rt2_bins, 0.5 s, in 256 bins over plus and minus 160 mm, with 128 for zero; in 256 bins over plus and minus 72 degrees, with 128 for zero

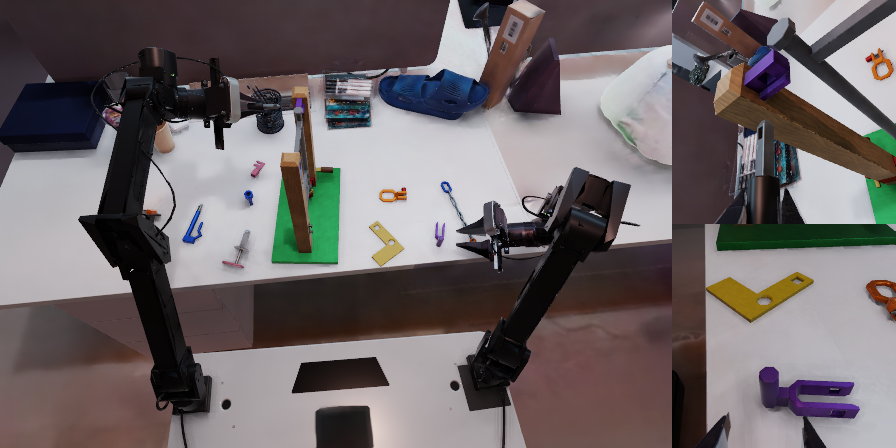R 289 -309 47, 22 91 -35, 97 -23 2, 32. L 491 135 306, 27 -89 -37, -73 7 -68, 15. Camera -145 8 863, 52 -3 -85, -8 -100 -2

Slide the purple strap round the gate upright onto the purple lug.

0 131 143 121 129 128 125 159 128 128 128 128 128 128 255
